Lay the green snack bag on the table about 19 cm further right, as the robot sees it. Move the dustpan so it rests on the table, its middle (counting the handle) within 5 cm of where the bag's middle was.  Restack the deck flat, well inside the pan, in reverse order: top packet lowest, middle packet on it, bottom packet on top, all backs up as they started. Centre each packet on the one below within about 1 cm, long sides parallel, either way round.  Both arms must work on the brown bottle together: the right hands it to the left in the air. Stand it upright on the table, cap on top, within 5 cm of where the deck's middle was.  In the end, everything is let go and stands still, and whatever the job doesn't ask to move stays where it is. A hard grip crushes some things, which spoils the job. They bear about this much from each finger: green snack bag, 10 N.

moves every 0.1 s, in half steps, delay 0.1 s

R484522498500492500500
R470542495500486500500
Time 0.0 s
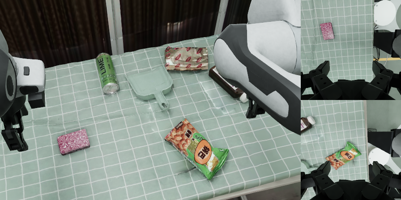C554 R555679379500600497515497401085e574593264 L430677356501600499520499402085e452594240

R452566492502478500500
R443586488500472500500
R437596486500470502500
R452578488498476501500
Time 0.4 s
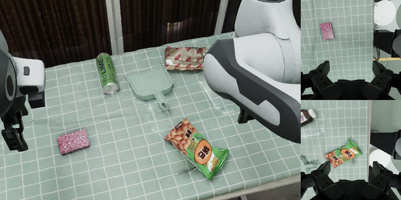C554 R548688378501600499526499404085e575592267 L430677356500600499520499402085e452594240

R453576488497476503500
R451578490499474504500
R443586490499472504500
R452574488499478504500
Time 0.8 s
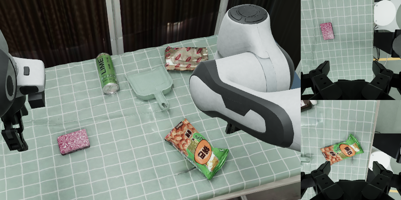C554 R542697377501600500537499407085e575590272 L430677356500600499520499402085e452594240

R450578487498478501500
R450580487498476501500
R443588488498474501500
R453576488497478503500
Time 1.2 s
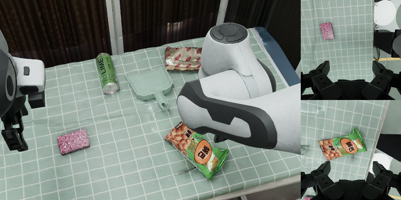C554 R535707376501600501547500412085e574588279 L430677356500600499520499402085e452594240

R454582486497478503500
R455586489497476503500
R453594488498474501500
R462582488496478501500
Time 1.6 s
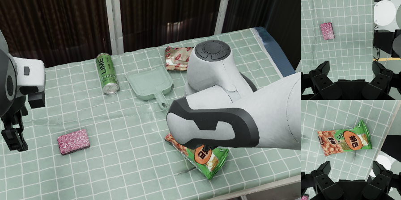C554 R528717375501600501557501418085e570586289 L430677356501600499520499402085e452594240

R468582488496482501500
R473578491496486501500
R477574492498488501500
R481568493498490501500
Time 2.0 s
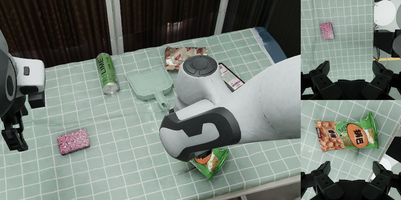C554 R524727374501600501562500422085e565585299 L430677356501600499520499402085e452594240

R484560492498490501500
R487548493498492501500
R491540494498494501500
R493534496
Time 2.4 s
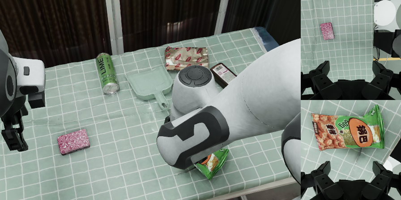C554 R523733374500600501565500424085e562585306 L430677356501600499520499402085e452594240

R495532497
R495532497
R495532497
R495530497
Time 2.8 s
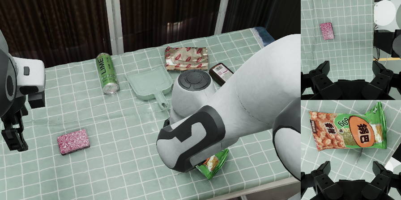C554 R522736373500600501565501424085e560586310 L430677356501600499520499402085e452594240

R496526499
R496520499
R496514499
R496512501
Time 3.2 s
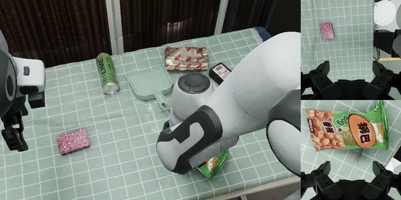C554 R522738373500600500565500424085e559586312 L430677356500600499520499402085e452594240

R496510501
R496510501
R496510501
R496510499
R496510499
R498510500
R498510501
R498508501
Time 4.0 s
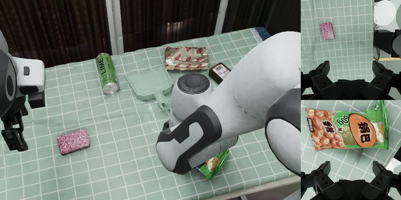C554 R522738373500600500565500424085e559586312 L430677356500600499520499402085e452594240

R498508501
R498508501
R498508500
R498508500
R498508500
R498508500
R498506500
R500506500
R500504502
hold
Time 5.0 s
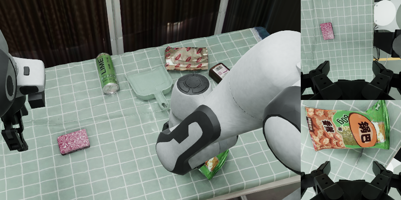C554 R522739373500600500565500424085e558587314 L430677356500600499520499402085e452594240

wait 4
R500526502
R501550502500498498500
R506568508
R514578512
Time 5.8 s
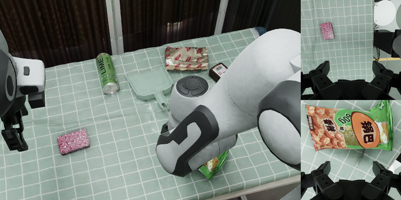C554 R521743373500600501568501427085e556588318 L430677356500600499520499402085e452594240

R525562523498508500500
R534540529498514500500
R546520532498528500500
R556506533500538500500
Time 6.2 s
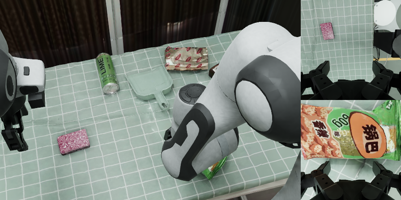C554 R525751376500600499565500424085e554591328 L430677356500600499520499402085e452594240

R566498533500550500500
R570496532500558500500
R572496535500562500500
R571496537500562500500
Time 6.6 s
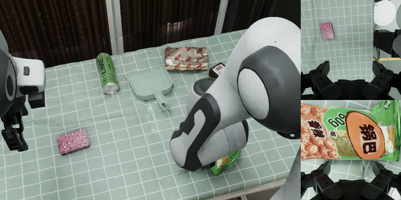C554 R535751381500600500546499411085e556592330 L430677356500600499520499402085e452594240

R574496535500554500500
R576498534500548500500
R583500529500534500500
R584500525498522500500
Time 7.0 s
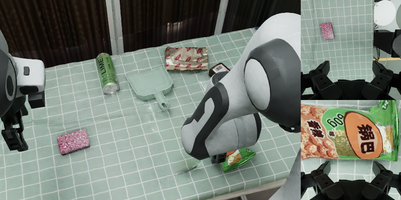C554 R547750386500600501526500404085e559592331 L430677356500600499520499402085e452594240

R570500518498514501500
R564500516498508501500
R557500512
R549498510
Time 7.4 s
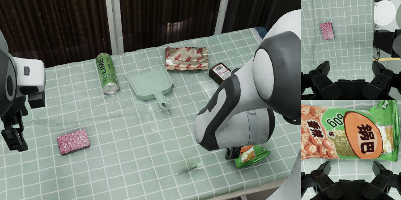C554 R557751389500600501522501402085e562592333 L430677356500600499520499402085e452594240

R541498508
R535498507
R530498505
R526498502
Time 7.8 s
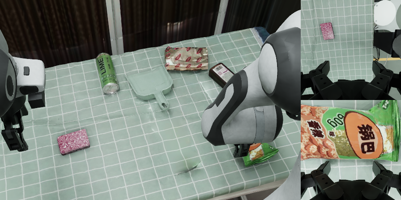C554 R562751391500600501522501402085e564593334 L430677356500600499520499402085e452594240

R524498502
R524498502
R524498502
R520498501
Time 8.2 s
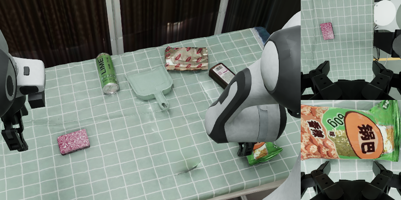C554 R565751392500600501522501402085e565593334 L430677356500600499520499402085e452594240

R515498500
R509498496
R505498495
R505498495
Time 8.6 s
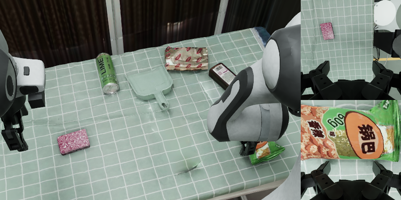C554 R566751392500600501522501402085e566593334 L430677356500600499520499402085e452594240

R505498495
R505498495
R505498495
R505498495
R505496497
R502496499
R500496498
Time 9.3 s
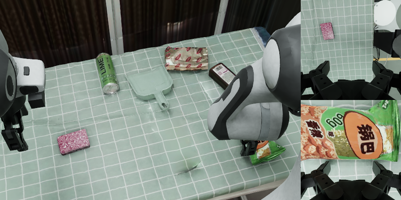C554 R567751392500600500521500402085e566593334 L430677356500600499520499402085e452594240

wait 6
R500496500
R500496500
R500496500
R500496500
R500496500
R500496500
hold
hold
hold
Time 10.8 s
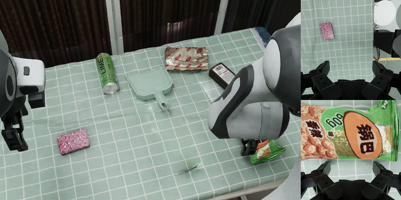C554 R567751392500600499520500402085e566593334 L430677356500600499520499402085e452594240

hold
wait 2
R487480495
R473462493
R470418495
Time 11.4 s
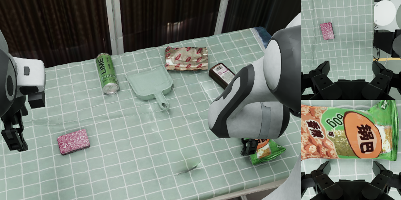C554 R567749392500600499521499402085e566591331 L430677356500600499520499402085e452594240

R472380497
R466380506502514499471
R459394514505526497471
R445430523503540497475
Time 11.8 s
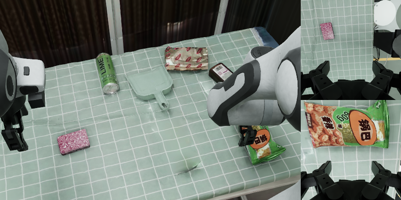C554 R562734394498600499517499402072e566587319 L430677356500600499520499402085e452594240

R434462531501548496484
R426488539499552496493
R422502548499554496500
R421510552497556495500
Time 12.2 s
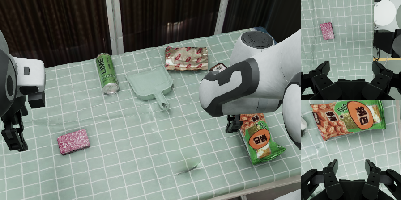C554 R553727397498600501494501400056e566586313 L430677356500600499520499402085e452594240

R420516556497558495500
R419520560497558495500
R420522562497558495500
R420522562497558495500
